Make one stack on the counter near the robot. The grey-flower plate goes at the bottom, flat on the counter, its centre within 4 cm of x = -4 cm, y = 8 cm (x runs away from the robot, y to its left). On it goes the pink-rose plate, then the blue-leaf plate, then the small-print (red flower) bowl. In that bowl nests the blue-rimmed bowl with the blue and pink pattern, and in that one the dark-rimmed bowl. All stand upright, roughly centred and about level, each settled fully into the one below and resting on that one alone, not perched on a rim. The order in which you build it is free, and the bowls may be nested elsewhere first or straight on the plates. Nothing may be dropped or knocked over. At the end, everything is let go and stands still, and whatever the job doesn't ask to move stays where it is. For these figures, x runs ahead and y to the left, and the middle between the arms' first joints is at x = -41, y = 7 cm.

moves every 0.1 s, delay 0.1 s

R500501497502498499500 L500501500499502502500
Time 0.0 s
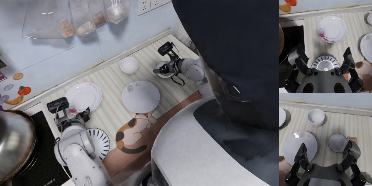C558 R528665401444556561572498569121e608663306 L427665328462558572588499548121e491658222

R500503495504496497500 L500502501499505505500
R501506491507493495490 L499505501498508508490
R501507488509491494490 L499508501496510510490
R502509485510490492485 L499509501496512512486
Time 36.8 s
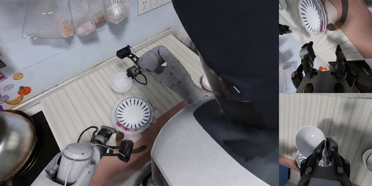C558 R484673386446580526564518574005e575657327 L468668302518582555476558422070e434590196

R511502471501489499497
R512502464500488499497
R508502475499492499497
R507501475500492500497e521501506
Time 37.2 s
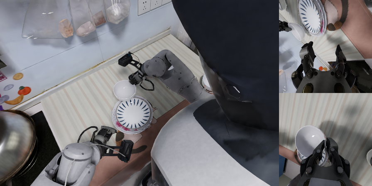C558 R488673374444581519553518583005e583659327 L468668302518582555476558422070e434590196

R509501469500489500497e527501509
R513503465501487499497
R510503478500492499497
R507510482500494499497e520498507
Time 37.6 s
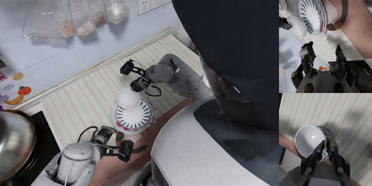C558 R491674362441580510540518590005e592659329 L468668302518582555476558422070e434590196

R506515483500494499497e523497510
R508518484500494498497
R506514487500495499497
R503509491e514496509
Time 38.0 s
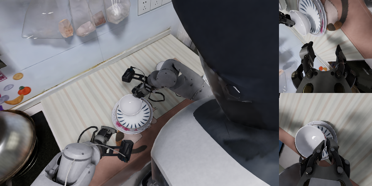C558 R492678357441581507534517592005e597659331 L468668302518582555476558422070e434590196

R502509495e513494513
R502510501
R502510501
R501509499
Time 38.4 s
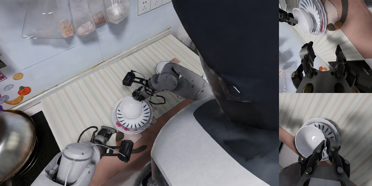C558 R492681356441580506533517593005e601657333 L468668302518582555476558422070e434590196

R501510499e509494510
R501510499e510493513
R503509502
R501506501
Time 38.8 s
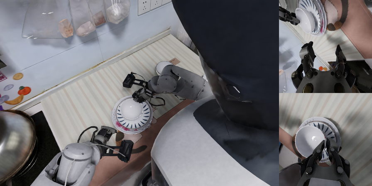C558 R493684356441581506533517593005e603656335 L468668302518582555476558422070e434590196

R501503500
R501502499e503498503
hold
hold
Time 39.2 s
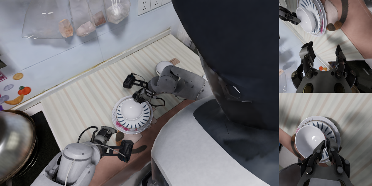C558 R493685356441581506533517593005e603656336 L468668302518582555476558422070e434590196

hold
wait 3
R500500500500500500514
R500500500500500500513
R500500500500500500510
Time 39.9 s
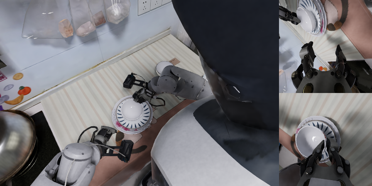C558 R493685356441581506533517593015e604655336 L468668302518582555476558422070e434590196

hold
hold
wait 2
R500501500500500500508
R500500500500500500508
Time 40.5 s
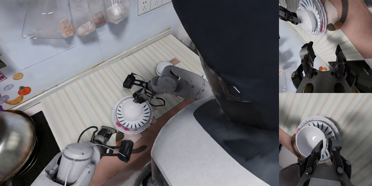C558 R493685356441581506533517593019e604655337 L468668302518582555476558422070e434590196

R500492500500500500505
R501483500e500492514
R513477506e513488518
R527478513501501500500
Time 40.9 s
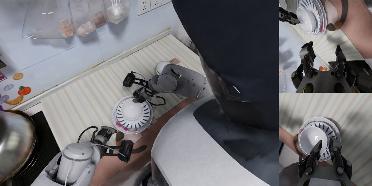C558 R494680355441580505533519593023e606653339 L468668302518582555476558422070e434590196

R535487518501503500500
R536496516
R537502515500502499500e540482505
R526502511e529482507
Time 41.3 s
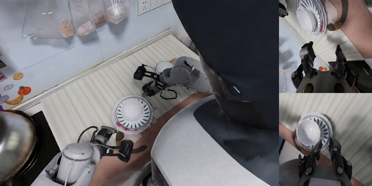C558 R509676362441580507536519591023e619648341 L468668302518582555476558422070e434590196

R527501513501502499500
R531500512500502500500
R537501515501503499500
R526502511
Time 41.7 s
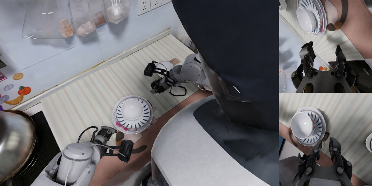C558 R520676367441580509539518590023e631641341 L468668302518582555476558422070e434590196

R526502510500502499500
R530500511
R537501515501502499500e534471493
R526502510
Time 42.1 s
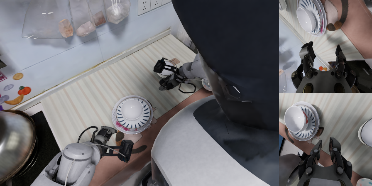C558 R531676371441580510541519589023e641634339 L468668302518582555476558422070e434590196

R527503509500502498500
R531501511
R537501515500502499500
R527503510
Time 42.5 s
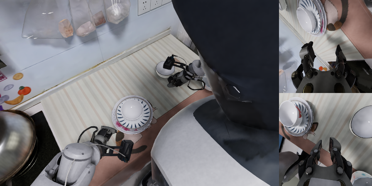C558 R542675376441580511542519589023e650626335 L468668302518582555476558422070e434590196

R527503509500502499500
R531502511500502500500
R536502514500503500500
R526503509499503500500
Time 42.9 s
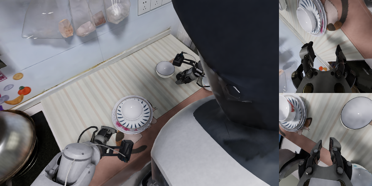C558 R553675380441580513544518588023e654624328 L468668302518582555476558422070e434590196

R526502509499503500500
R531501511499502500500
R536501515499504500500
R525502510499503500500
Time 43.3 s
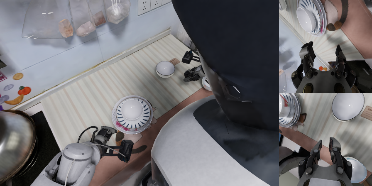C558 R563675384442580514546519587023e656625321 L468668302518582555476558422070e434590196

R525501509500503500500
R531500511
R537501515499503500500
R526502511499503500500
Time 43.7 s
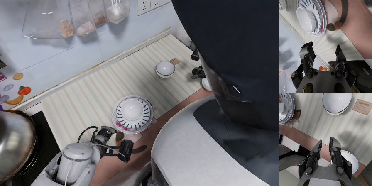C558 R574675388442580515548519586023e657626315 L468668302518582555476558422070e434590196

R526501510500503499500e499505491
R531500511500502500500e499504490
R536500515500504501500
R526501510500503500500
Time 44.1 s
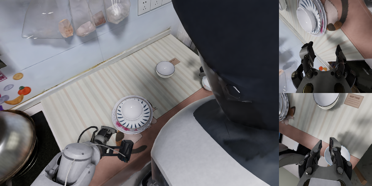C558 R586675393442580517550519584023e657626313 L468668302518582555476558422070e434590196

R525501509499502499500
R530501511499502500500
R537501515500503500500
R525501510
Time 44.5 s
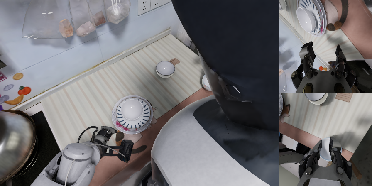C558 R597675397442580517552520583023e658626312 L468668302518582555476558422070e434590196

R523504509
R523506508500502500500
R524507509e504493502
R518506507e504492503
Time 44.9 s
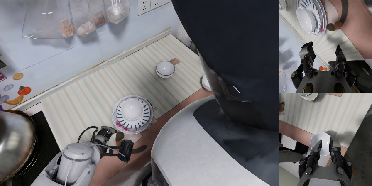C558 R605677401442579519554520582023e658625312 L468668302518582555476558422070e434590196

R514505504
R510504503
R508505503500501500500
R507506503
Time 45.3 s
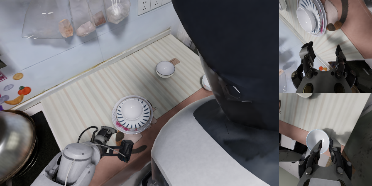C558 R609679402443580519555520581023e659623313 L468668302518582555476558422070e434590196

R506505502
R506505502
R506504502
R506504502
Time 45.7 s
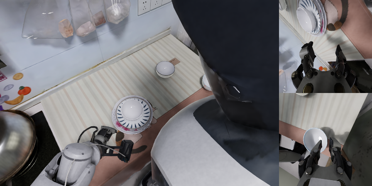C558 R612681403443580519555520581023e659623313 L468668302518582555476558422070e434590196

R504503502
R502502501e502495502
Re502495501
R502501499
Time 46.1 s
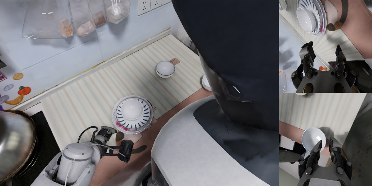C558 R612681404443580519555520581023e659623313 L468668302518582555476558422070e434590196

hold
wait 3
R499506498
R497512497
R495516495
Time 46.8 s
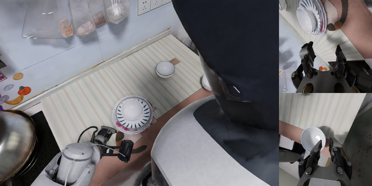C558 R612683403443580520555519581023e659623313 L468668302518582555476558422070e434590196

R495517496
R496515497
R497512497
R498506498499501500477e502497501
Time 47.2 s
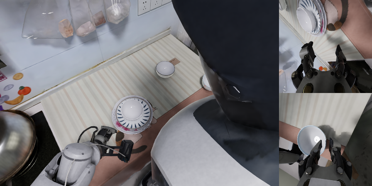C558 R611689402443580520555519581023e658625313 L468668302518582555476558422070e434590196

R499502499499501500477e502495501
R500501499500499500488
hold
hold
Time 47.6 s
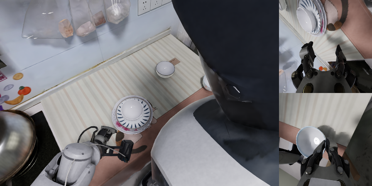C558 R611690402443580519556520581002e658624313 L468668302518582555476558422070e434590196

hold
R499493500
R498487499
R496474500
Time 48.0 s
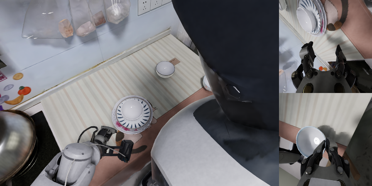C558 R611688401443580519556520581002e659623313 L468668302518582555476558422070e434590196

R495466500
R495464501
R496468500
R498481500
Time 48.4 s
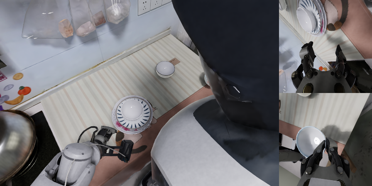C558 R609675401443580519556520581002e660620312 L468668302518582555476558422070e434590196

R499493501
hold
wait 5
R491498497
R482497493
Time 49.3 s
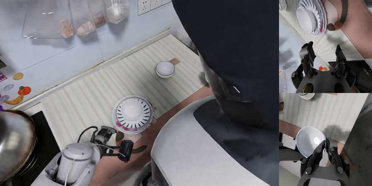C558 R608673401444580519556520581002e660620311 L468668302518582555476558422070e434590196

R472497488
R467498486500498500499
R470498487
R470498487
